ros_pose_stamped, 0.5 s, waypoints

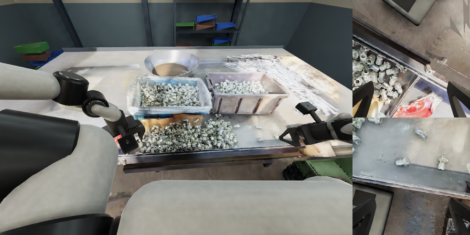R 382 -400 132, 48 13 -87, 24 -97 -1, 89. L 323 229 156, -11 -9 -99, -57 82 -1, 89. Base. Camera 62 58 564, 70 0 -72, 0 -100 0
right_pose: {position: {x: 0.3815, y: -0.4005, z: 0.1317}, orientation: {x: -0.960, y: -0.118, z: -0.252, w: 0.035}}
right_gripper: {position: 0.0886}
left_pose: {position: {x: 0.3229, y: 0.2290, z: 0.1564}, orientation: {x: 0.300, y: -0.951, z: 0.025, w: 0.067}}
left_gripper: {position: 0.0889}
base: {forward: 0.0000, left: 0.0000, turn_left: 0.000}

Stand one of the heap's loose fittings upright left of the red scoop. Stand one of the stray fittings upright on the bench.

right_pose: {position: {x: 0.3816, y: -0.4003, z: 0.1318}, orientation: {x: -0.960, y: -0.118, z: -0.252, w: 0.035}}
left_pose: {position: {x: 0.3228, y: 0.2288, z: 0.1564}, orientation: {x: 0.300, y: -0.951, z: 0.025, w: 0.067}}
base: {forward: 0.0251, left: -0.0004, turn_left: -0.003}
